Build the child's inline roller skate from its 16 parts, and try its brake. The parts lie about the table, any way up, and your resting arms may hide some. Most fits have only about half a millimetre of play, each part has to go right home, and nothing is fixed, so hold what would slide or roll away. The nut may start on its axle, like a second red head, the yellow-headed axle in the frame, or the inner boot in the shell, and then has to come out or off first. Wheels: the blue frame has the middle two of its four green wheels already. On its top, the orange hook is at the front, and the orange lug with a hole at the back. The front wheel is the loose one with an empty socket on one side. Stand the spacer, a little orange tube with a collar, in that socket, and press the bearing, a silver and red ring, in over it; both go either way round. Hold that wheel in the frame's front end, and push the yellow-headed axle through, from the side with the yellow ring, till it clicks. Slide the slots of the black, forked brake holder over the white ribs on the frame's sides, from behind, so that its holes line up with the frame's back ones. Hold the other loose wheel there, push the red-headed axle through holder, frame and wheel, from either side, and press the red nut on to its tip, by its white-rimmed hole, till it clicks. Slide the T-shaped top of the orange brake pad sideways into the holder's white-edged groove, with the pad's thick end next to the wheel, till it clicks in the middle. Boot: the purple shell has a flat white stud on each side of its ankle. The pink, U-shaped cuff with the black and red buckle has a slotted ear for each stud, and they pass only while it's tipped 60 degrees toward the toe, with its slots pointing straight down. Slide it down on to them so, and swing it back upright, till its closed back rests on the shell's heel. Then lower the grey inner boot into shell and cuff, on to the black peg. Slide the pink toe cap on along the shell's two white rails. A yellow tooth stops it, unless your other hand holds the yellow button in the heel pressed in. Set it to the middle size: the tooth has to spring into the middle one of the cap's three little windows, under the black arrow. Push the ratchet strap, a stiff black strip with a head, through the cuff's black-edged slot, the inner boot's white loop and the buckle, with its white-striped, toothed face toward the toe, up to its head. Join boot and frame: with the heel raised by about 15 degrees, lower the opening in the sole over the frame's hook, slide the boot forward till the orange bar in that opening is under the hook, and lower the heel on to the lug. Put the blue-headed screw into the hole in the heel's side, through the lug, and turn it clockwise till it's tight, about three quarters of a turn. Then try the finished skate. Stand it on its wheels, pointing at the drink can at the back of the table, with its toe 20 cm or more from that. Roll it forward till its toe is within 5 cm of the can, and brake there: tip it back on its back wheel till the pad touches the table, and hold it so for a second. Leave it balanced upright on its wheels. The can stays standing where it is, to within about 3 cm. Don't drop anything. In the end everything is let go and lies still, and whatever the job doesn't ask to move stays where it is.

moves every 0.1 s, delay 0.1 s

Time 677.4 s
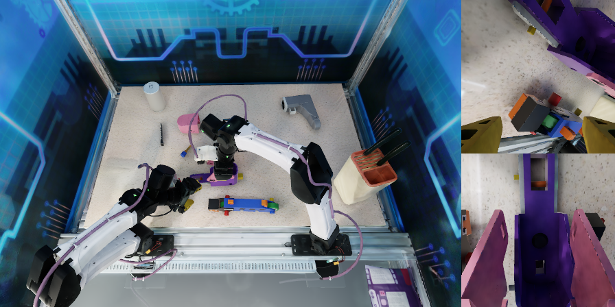C561 R490716354478597499491499600073 L471723331560573531551434556059

R495505498498500503490
R495505498498500503490
R495505498498500503490
R495505497497500503490
R495505497497500503490
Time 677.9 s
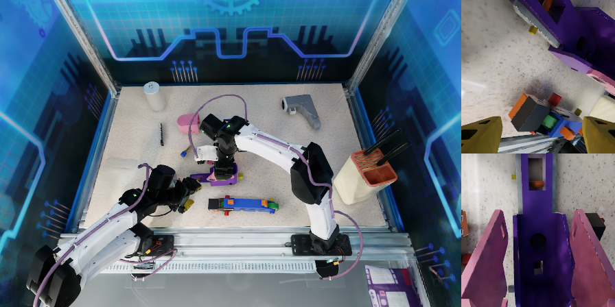C561 R489716354477597500491498600073 L471723331560573531551434556059

R495505497497500503490
R495505497497500503490
R496499497497499502490
R497494497496499502490
R495491498494499502490
R492488498493498504490
R492487502492499504490
R495485504492499503490
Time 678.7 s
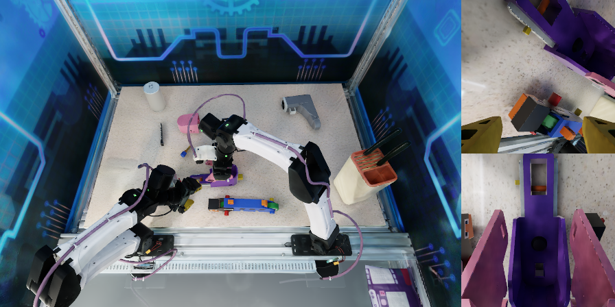C561 R488716353477597496490502599073 L471723331560573531551434556059

R497483505493499502490
R500484506493500502490
R502488504494500501490
R503491503494500501490
R502494502496500501490
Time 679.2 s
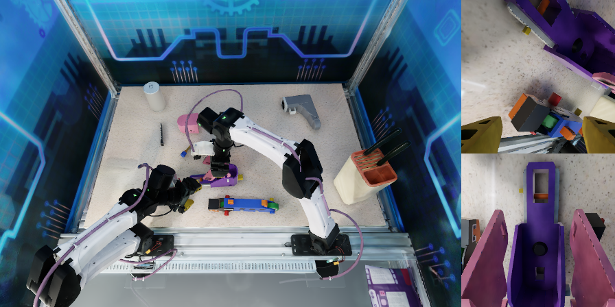C561 R486714355476596489489509599073 L471723331560573531551434556059

R501495502496500502490
R501494503498500502490
R501492503
R501492504
R501492503
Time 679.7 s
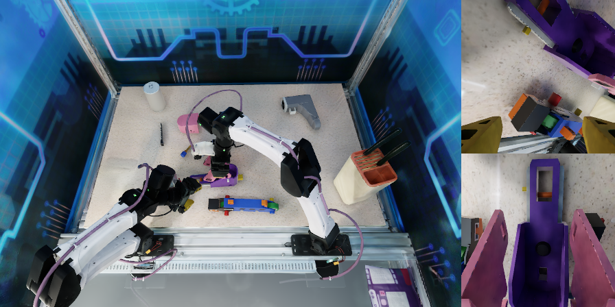C561 R487715354477596485489512599073 L471723331560573531551434556059

R501492503
R501492504
R500492504
R499493503
R499497500
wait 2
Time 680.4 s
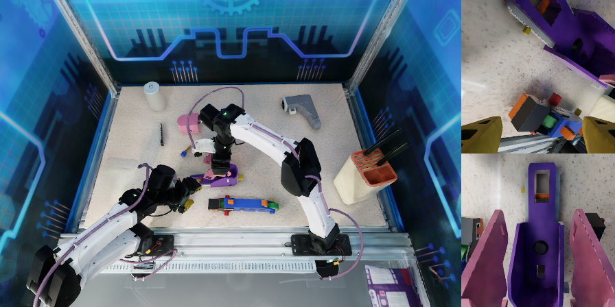C561 R487713355475596485489512599073 L471723331560573531551434556059

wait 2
R500502500
R500504500
R500506500
R501508499500501500490
R501509499
R501509499
R500505499
R499503499
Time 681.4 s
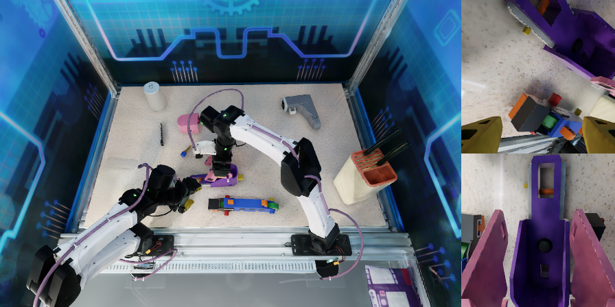C561 R488715354477596484490514598073 L471723331560573531551434556059

R500503498
R499501498
R500500497
R500497497502502502490
R501497498502502502490
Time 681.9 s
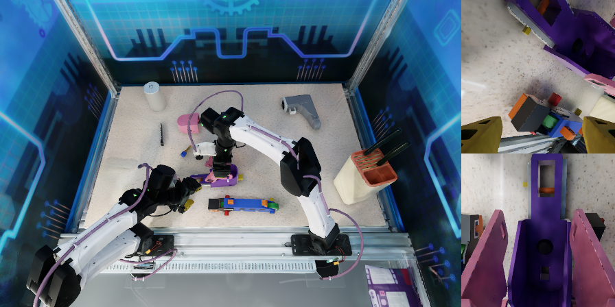C561 R488717354477596483490515598073 L471723331560573531551434556059

R501497498
R500497498
R501497498
R501497498
R500497499
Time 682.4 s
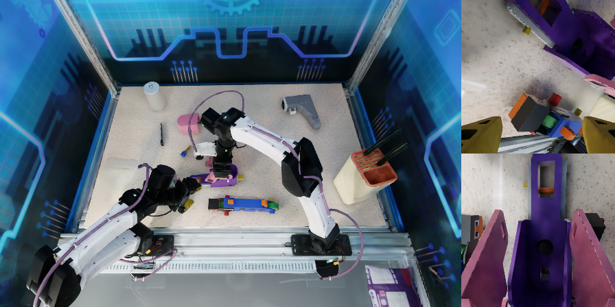C561 R488717354476596484490514599073 L471723331560573531551434556059

R499498500
R499498500
R500498499
R500498499
R500498499
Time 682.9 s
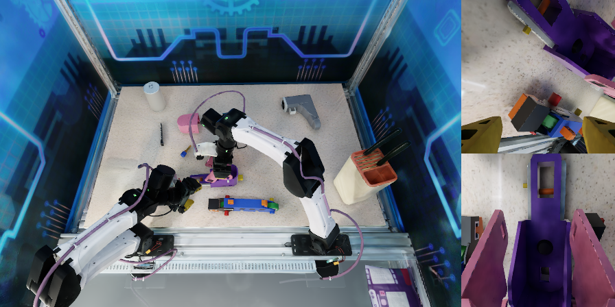C561 R488717354475596485491513599073 L471723331560573531551434556060

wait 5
R500498501
R500498501
R500498501
R500498500
R499499499502500501490
R499499499504501501490
R500499498504501500490
R499500500505501500490
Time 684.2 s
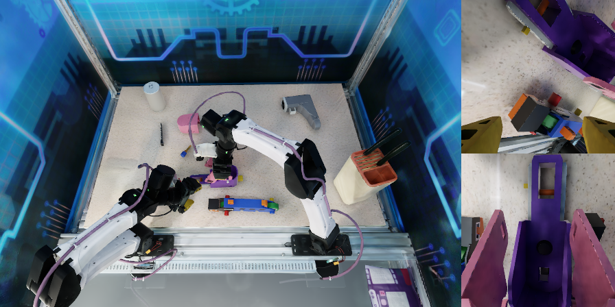C561 R488716353475596486491511599073 L471723331560573531551434556060

R500502501505502500490
R501503502505502500490
R501503502505502500490
R500504503505502499490
R500505504505501499490
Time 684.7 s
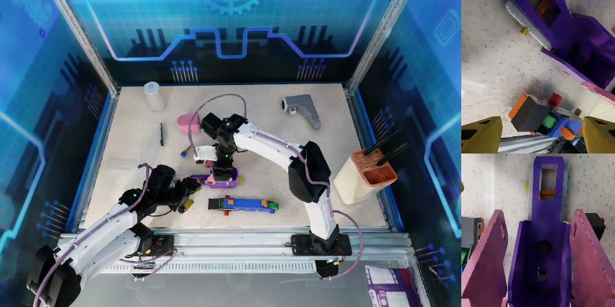C561 R488716351474596492491506599073 L471723331560573531551434556060

R500506504505501499490
R500507504506501500490
R500507505505501500490
R500507506504501499490
R500508508503502499490
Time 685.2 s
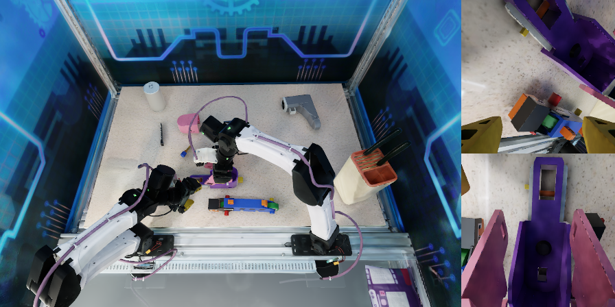C561 R488716350473596495490502600073 L471723331560573531551434556060

R500507508502502499490
R500507507
R500507507
R500507506
R499507505
